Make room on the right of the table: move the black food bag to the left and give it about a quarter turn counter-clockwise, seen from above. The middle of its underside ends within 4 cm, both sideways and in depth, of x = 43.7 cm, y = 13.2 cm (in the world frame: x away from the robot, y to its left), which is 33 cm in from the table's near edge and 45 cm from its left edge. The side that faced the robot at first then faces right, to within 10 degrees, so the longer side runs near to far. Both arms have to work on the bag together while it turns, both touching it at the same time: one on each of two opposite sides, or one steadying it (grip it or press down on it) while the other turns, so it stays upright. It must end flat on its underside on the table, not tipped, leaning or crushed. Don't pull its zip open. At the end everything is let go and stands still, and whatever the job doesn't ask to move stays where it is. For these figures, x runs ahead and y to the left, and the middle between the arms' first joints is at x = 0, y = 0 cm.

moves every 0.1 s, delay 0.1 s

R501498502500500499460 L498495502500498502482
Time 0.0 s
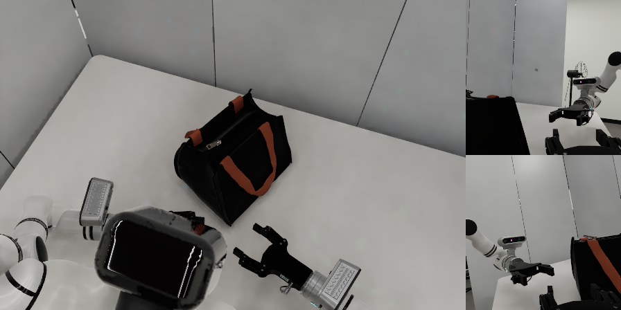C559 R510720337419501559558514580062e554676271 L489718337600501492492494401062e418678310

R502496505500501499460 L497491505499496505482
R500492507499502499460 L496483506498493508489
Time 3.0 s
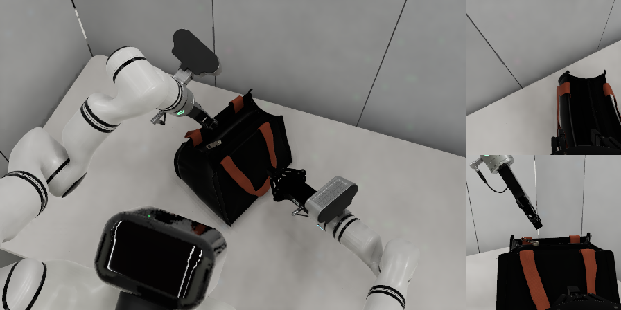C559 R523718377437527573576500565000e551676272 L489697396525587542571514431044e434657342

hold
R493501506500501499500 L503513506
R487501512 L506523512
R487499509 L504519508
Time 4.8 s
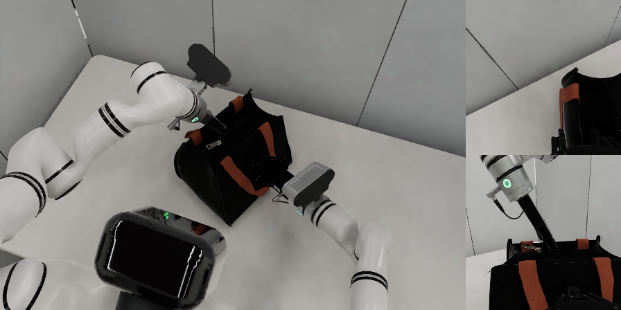C559 R514718385438528574576500564000e552675276 L493714404524588542571514431031e433658342

Re504499498 L500499500500501500469
R502499501 L500499501500500500485
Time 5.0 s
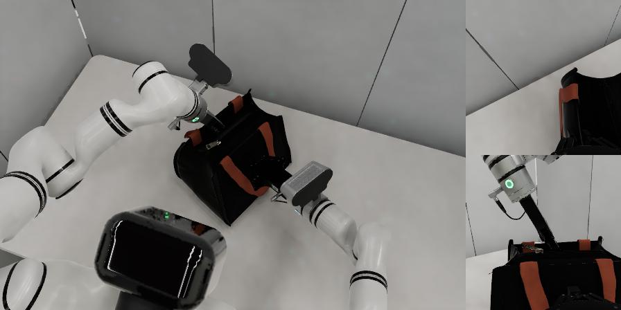C559 R513718385438528573576500565000e553675276 L493714404524588542570514430014e433657342

L500499501500500500486
L500499501501500500487
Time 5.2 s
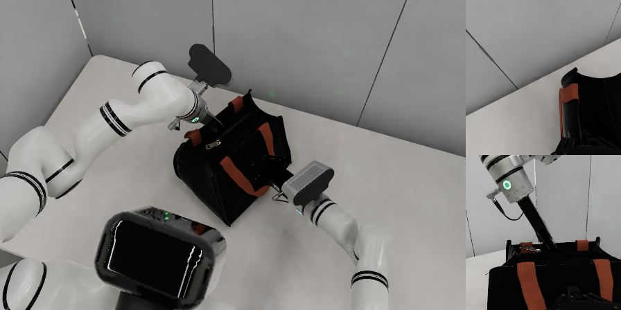C559 R513718385438528574577500564000e553675276 L493714404524588542570514430014e433657342

L500499501501500500487
hold
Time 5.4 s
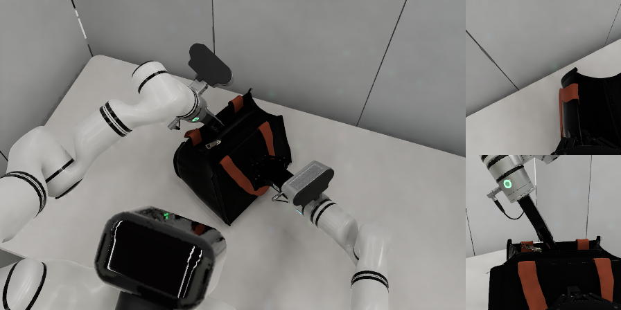C559 R513718385438528573576500565000e553675276 L493713404524587542570515430014e433657342

hold
hold
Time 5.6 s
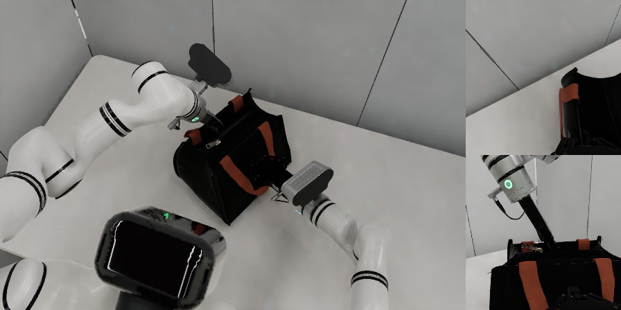C559 R513718385438528573576500565000e553675276 L493713404524587542570515430014e433657342

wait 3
R496497502 L496497499500498500490
R491493505 L493494496500496500490
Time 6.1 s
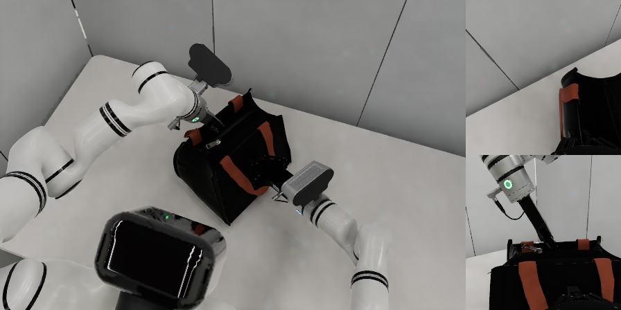C559 R513718385438528574577500564000e553675276 L493713404524587543571514431014e432658342

R485494505499500499500 L487496493499492500490
R482498503498499499500 L483499491499489499490
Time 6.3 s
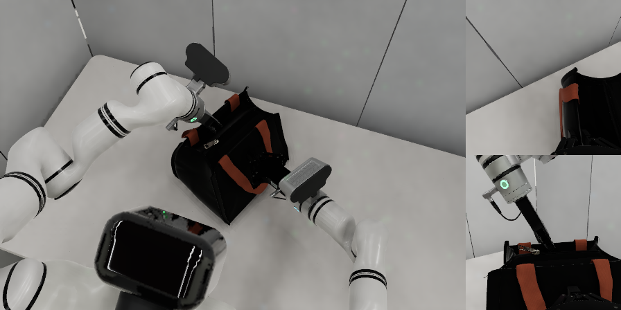C559 R511716387439529574577500564000e552675276 L489712404520587544575515436014e432658341

R479500502498498499500e504498503 L479501487499487499490
R478500502499497499500e505497504 L477501486500485499490
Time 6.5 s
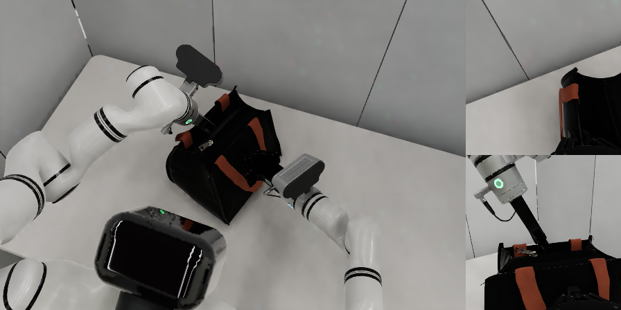C559 R507717387438531573576500565000e553675276 L484712402516588546581515444014e430660340

R486498501 L489500490500492499490e490499502
R487499501499499499500 L492501491499494499490e490495505
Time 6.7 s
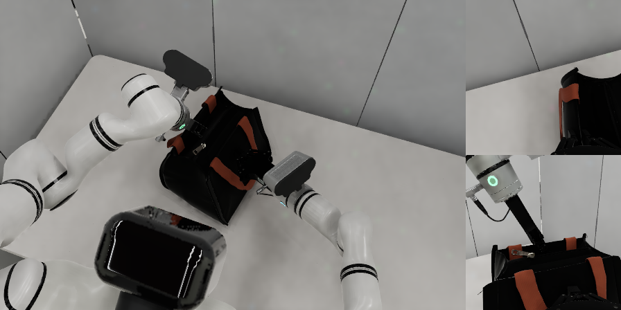C559 R505716387438531572575500566000e553674277 L480712399512588547586515451013e429661339

R485499501 L488498493500492499490
R484499501499498499500 L488499492500491499490
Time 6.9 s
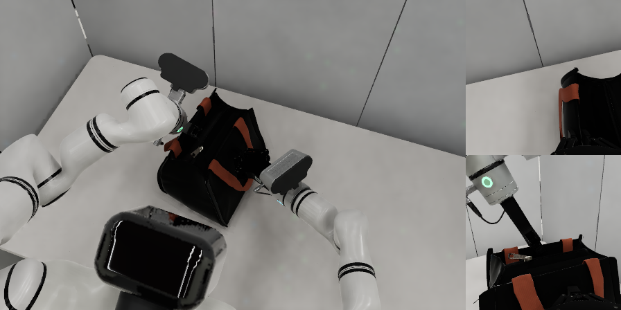C559 R502716388438532572576500565000e553674277 L477712398509588548589515457013e427661339

R488500500e507495505 L495499494500495500490
R489499500e509495505 L497499495500496500490e495495505
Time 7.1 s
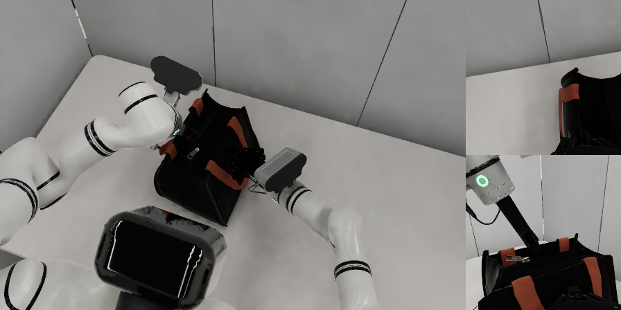C559 R500716388438533571575500566000e554674278 L474712397506588548591515461013e426661339

R491499500500498500500 L498499495500496499490e493493506
R490499500 L497499496500497499490
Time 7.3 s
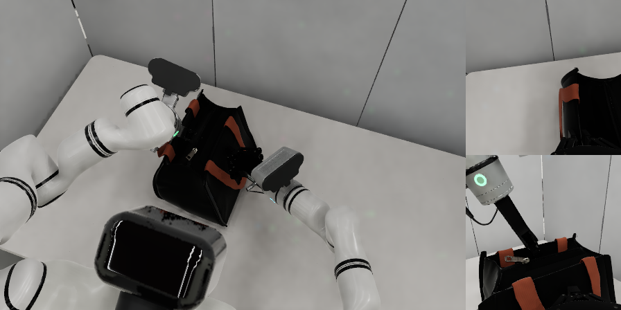C559 R499717388438533571575500566000e555673278 L473712396504588548593515465013e426660340

R490498500 L498499496500498499490
R490499499499499500500 L498499496500498499490
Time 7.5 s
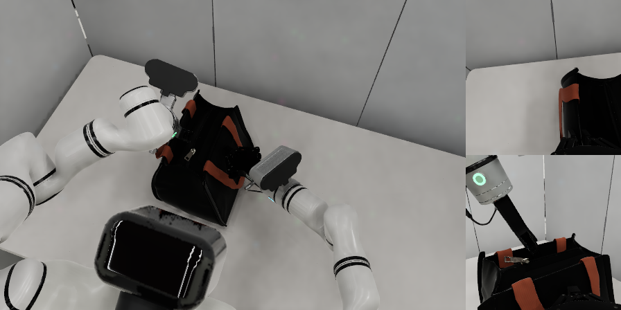C559 R498716389437533570575500567000e555673279 L472712395503587548593515467013e425660340

R492499499e505496503 L500499497
R493499499e506496504 L502499497500498499490e497494505
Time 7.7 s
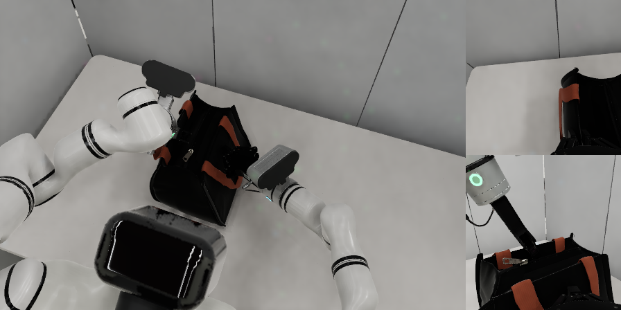C559 R497716389437534570575500567000e556672279 L471712395502588548594515469013e424660340

R493499500 L501500497500497499490e496493506
R492499499 L501498498
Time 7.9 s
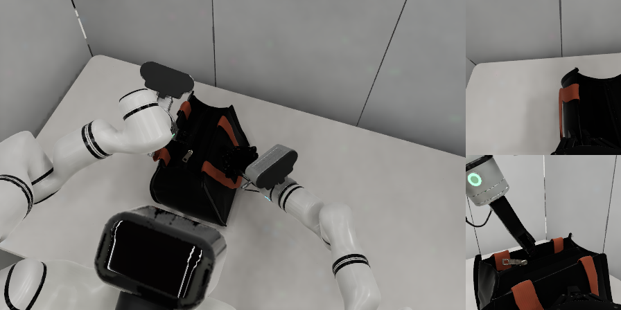C559 R497716389438534570575500566000e557672280 L470712394500588548595515472013e424659341

R493499498 L502498499
R494499498 L504499499
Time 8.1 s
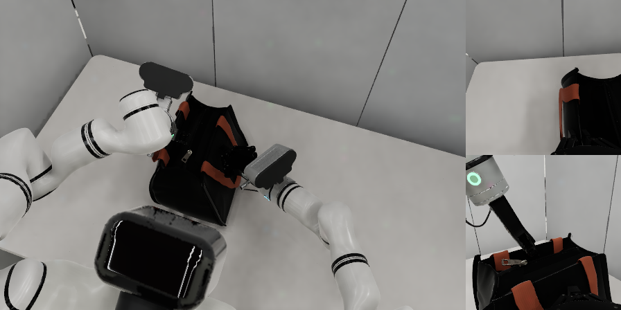C559 R496716389437534570575500567000e557672280 L470712394500588548595515472013e424658341

R495499499 L505499499
R495499499 L505499499
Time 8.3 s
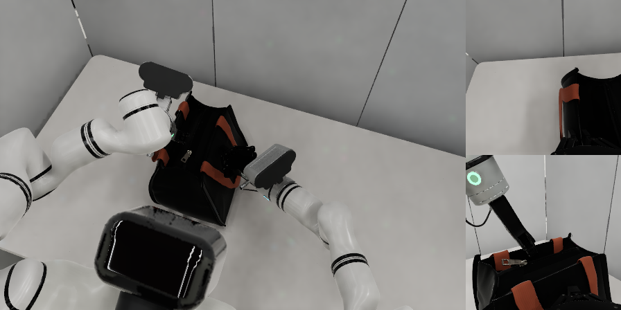C559 R496716389437534570575500567000e557672280 L470712394500588548595515472013e423658341

R495499498 L505499499
R495499498 L505500499
R495499499 L505500499
R495499499 L505499499
R495499498 L505499499
R495499498 L505500499
R495499498 L505500499
R495499498 L505499499
R495499498 L505499499500501499518
R495499498 L505500499500501499518
R495499498 L505500499500501499515
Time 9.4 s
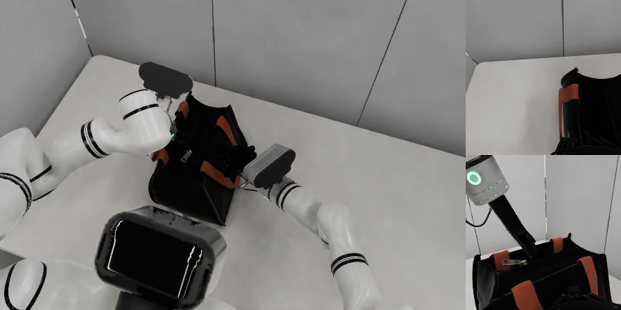C559 R496716389437534570574500567000e556672280 L471712394501587548595515472028e424658341

R498500499
hold
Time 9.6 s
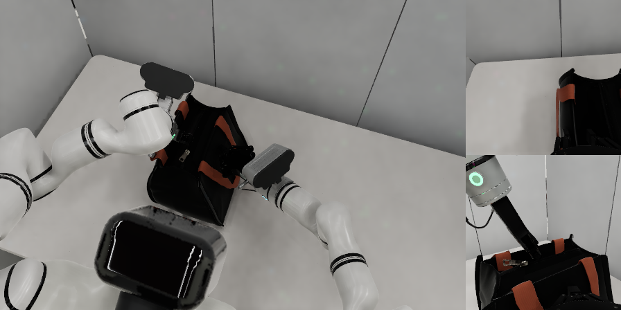C559 R495716389437534570574500567000e556672280 L471712394501588548595515471031e424658341

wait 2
R504495497 L500495498
R509490495 L499491496
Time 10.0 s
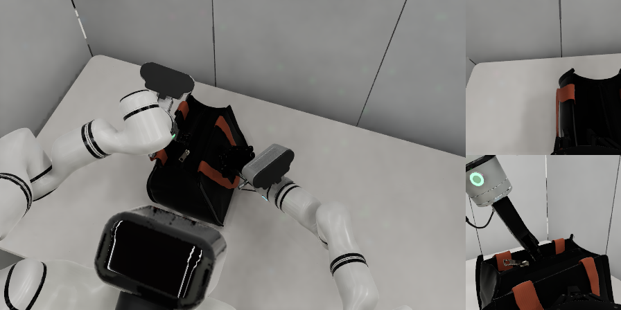C559 R495715388436534569574501567000e557671280 L471712393501588548595515471032e424658341

R519483492500499499540 L497482491500500500512
R528479490500500498540 L493475488500499501512
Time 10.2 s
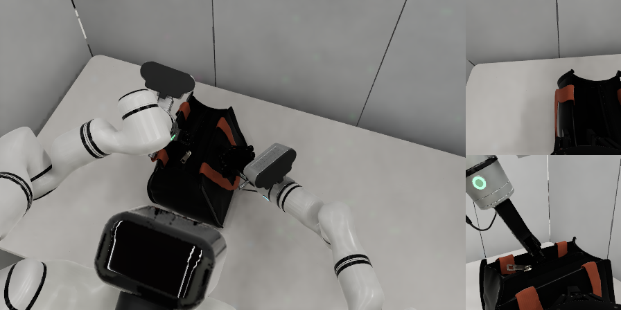C559 R496711386434533568572502569009e561670278 L472708391503588548594513470035e424657342

R537476491501502498540 L490469486500499501514
R537475490501502498534 L489466484500499501507
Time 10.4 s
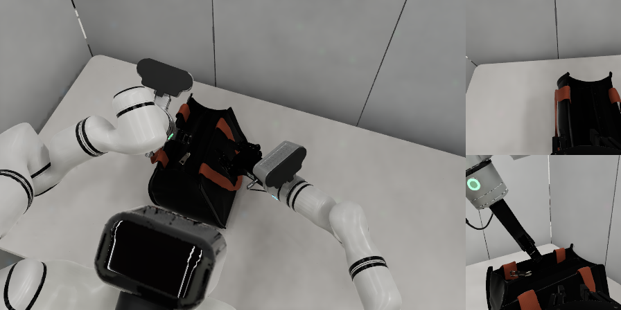C559 R501706383435533568572501569041e567668275 L472702388503588548595513470045e425656343

R534477490500502498521 L489468486500499501516e502480513
R530481491500502498510 L491472488500499502513e502477514
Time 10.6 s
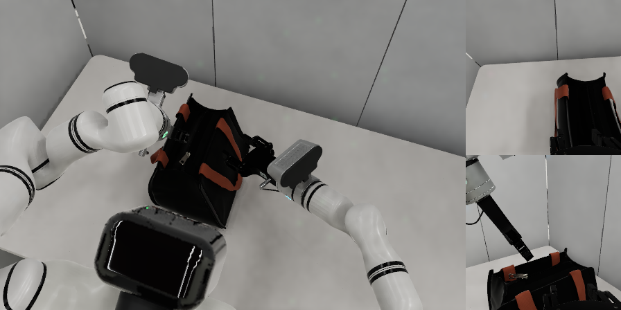C559 R507700381435534568573501569060e573665272 L471695384504588548595512470053e426652346

R520491496 L491484496501499502508
R512497501 L494494501
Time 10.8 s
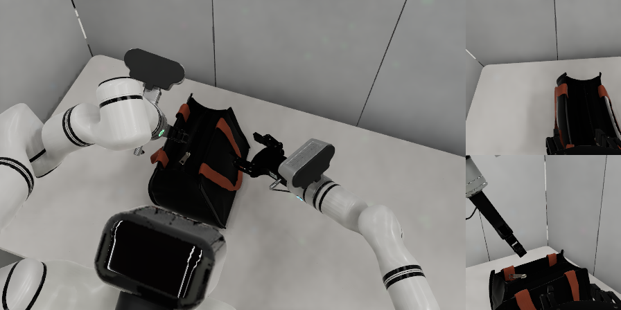C559 R511698379436534568573500569061e575664271 L470691383503587548594513470061e427649348

R506499502 L493500501
R505499502 L493501501
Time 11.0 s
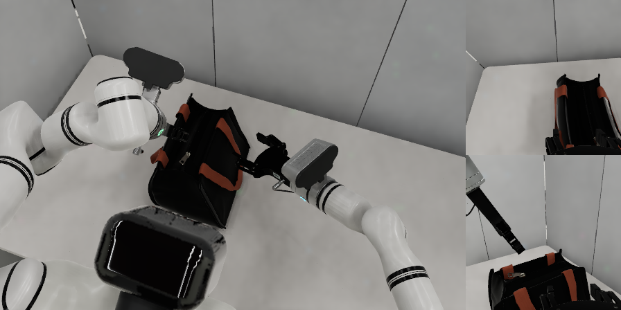C559 R511698379436535568573500569061e576663271 L470691383503587549594513470061e427649348

R505499502 L494501501
R505499503 L494501502
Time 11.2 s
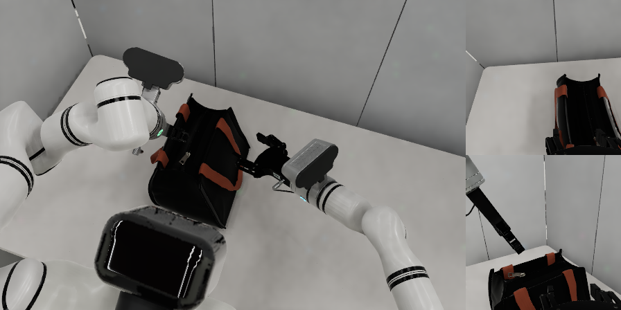C559 R511698379436535568573500569061e576663270 L470691383503587549594513470061e426649348

R504499502 L496500501
R503499502 L497500501
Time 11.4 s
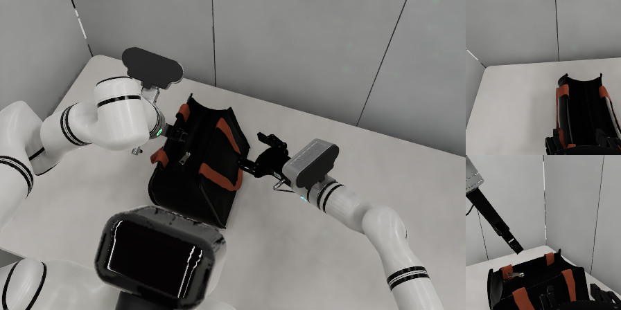C559 R511698380436534569573500568061e576663270 L469691383502587549595514471061e426649348

R502499501
hold
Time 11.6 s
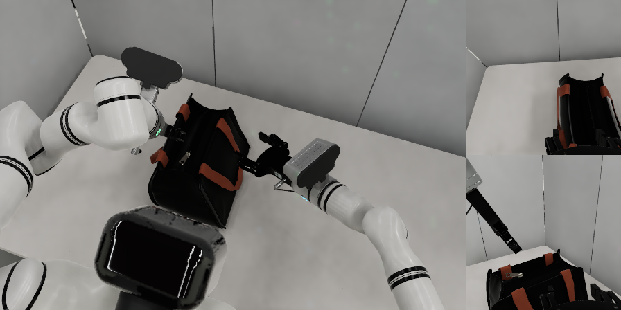C559 R512698380436534569573500568061e576663270 L469691383502587549595514471061e426649348

hold
hold
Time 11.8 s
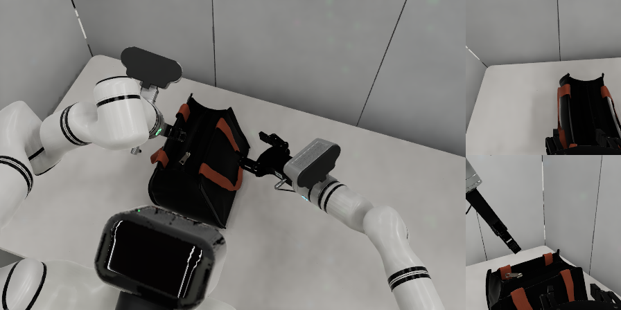C559 R512698380436534569574500568061e576663270 L469691383502587549595514471061e426649348

hold
hold
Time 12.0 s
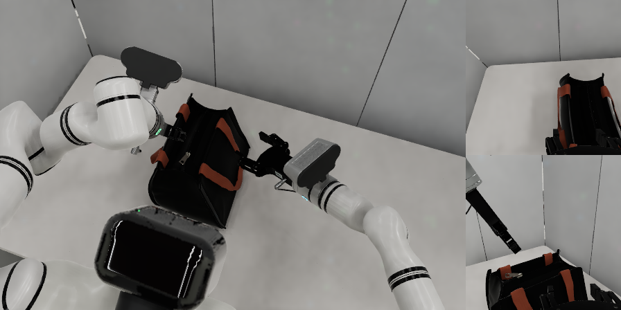C559 R512698380436534569574500568061e576663270 L469691383502587549595514471061e426649348

hold
hold
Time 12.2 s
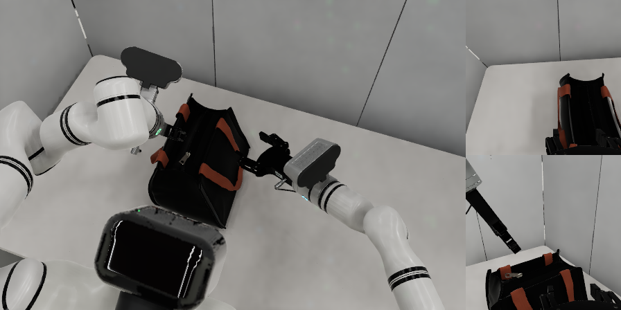C559 R512698380436534569574500568061e576663270 L469691383502587549595514471061e426649348

hold
hold
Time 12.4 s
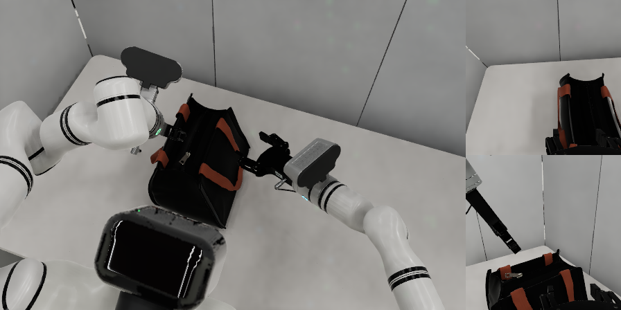C559 R512698380436534569574500568061e576663270 L469691383502587549595514471061e426649348

hold
hold
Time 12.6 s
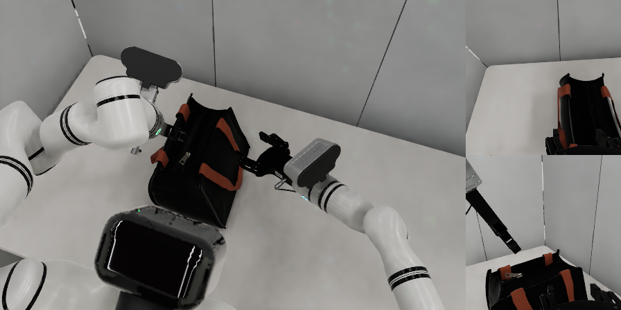C559 R512698380436534569574500568061e576663270 L469691383502587549595514471061e426649348

hold
hold
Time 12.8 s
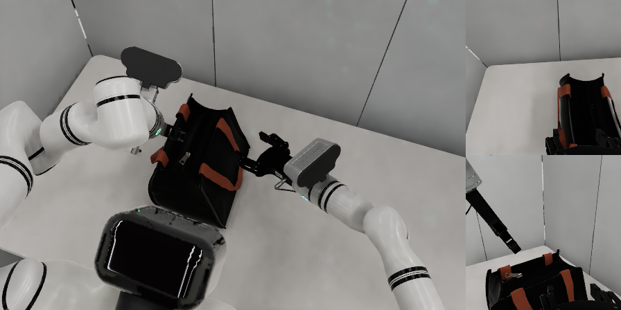C559 R512698380436534569574500568061e576663270 L469691383502587549595514471061e426649348

done
